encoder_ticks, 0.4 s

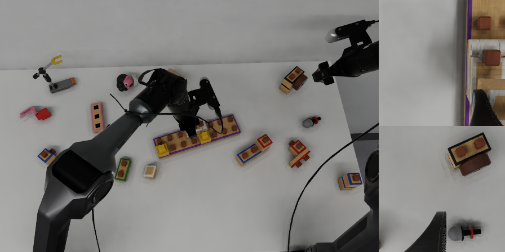R joints -20 108 -102 16 69 -40, 447 -393 206, 38 14 -91, 31 -95 -2, 86. L joints -35 128 -112 -8 67 40, 380 -29 90, 7 -23 -97, -97 -26 -1, 31. Camera 5 1 853, 43 -3 -90, -6 -100 1
1825,3279,884,2230,2838,1597,86,1650,3503,768,1956,2809,2504,31

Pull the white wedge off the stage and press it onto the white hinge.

1810,3392,830,2318,2831,1361,87,1650,3503,768,1956,2809,2504,20
